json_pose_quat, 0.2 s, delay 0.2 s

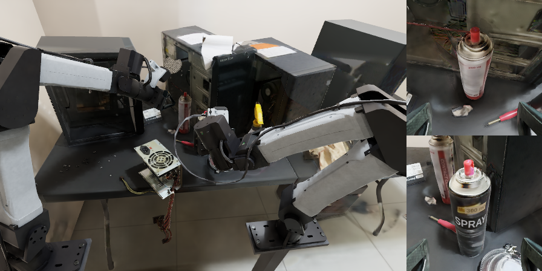R 270 -129 159, 94 -1 -33, -1 -100 1, 74. L 443 13 189, 54 -64 -55, -76 -65 1, 70. Camera -244 -3 566, 77 -15 -62, -14 -99 7
{"right": {"position": [0.270, -0.129, 0.159], "rotation": [0.007, 0.816, 0.000, 0.578], "gripper": 0.074}, "left": {"position": [0.443, 0.013, 0.189], "rotation": [0.205, 0.799, -0.367, 0.429], "gripper": 0.070}}

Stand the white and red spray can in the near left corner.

{"left": {"position": [0.478, -0.031, 0.147], "rotation": [0.205, 0.800, -0.367, 0.427]}}
